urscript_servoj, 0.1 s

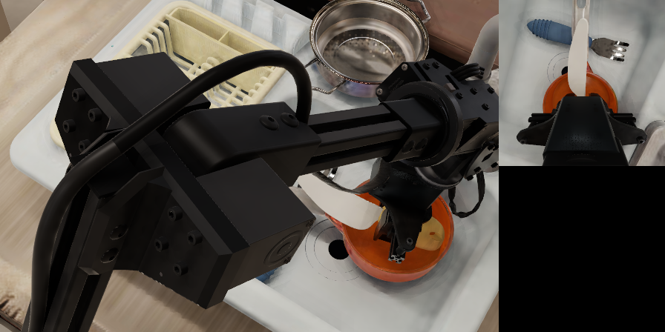R joints -21 26 8 12 64 -135, 325 -103 56, -8 19 -98, 95 31 -2, 20. Camera 14 -158 622, 44 27 -85, 53 -85 0
servoj([-0.3649, 0.4615, 0.1435, 0.2024, 1.1090, -2.3574])
rq_move(165)

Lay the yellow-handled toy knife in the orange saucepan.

servoj([-0.3563, 0.4620, 0.1379, 0.1976, 1.1163, -2.3504])
rq_move(255)
